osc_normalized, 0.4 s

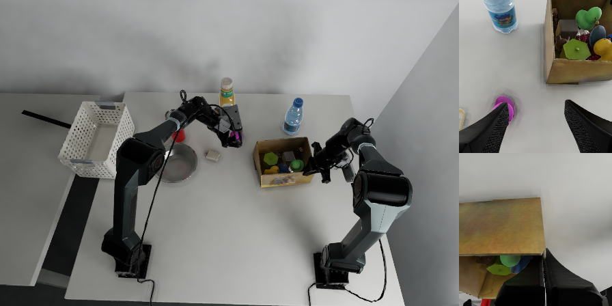R 286 -244 92, -8 43 -90, -99 -12 3, 3. L 418 3 97, 10 -61 -78, -98 -19 2, 71. Camera -167 -8 939, 52 3 -85, 5 -100 -1

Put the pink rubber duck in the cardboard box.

[0.000, 0.000, 0.000, 0.000, 0.000, 0.000, 1.00, 0.114, 0.138, -0.076, -0.052, -0.023, 0.059, -0.52]
